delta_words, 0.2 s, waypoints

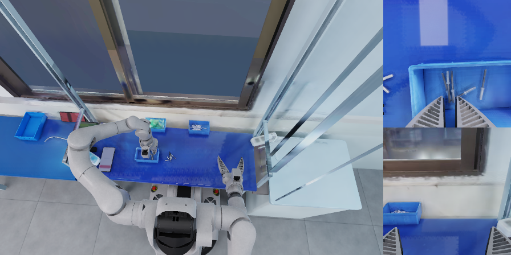R 234 1219 438, 3 39 92, 100 2 -4, 119. L -232 1382 533, 0 100 0, -100 0 7, 14. Camera 1415, 1 89 46, 100 -1 0

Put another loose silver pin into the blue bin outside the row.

L up 25 tipaway 0 open 1
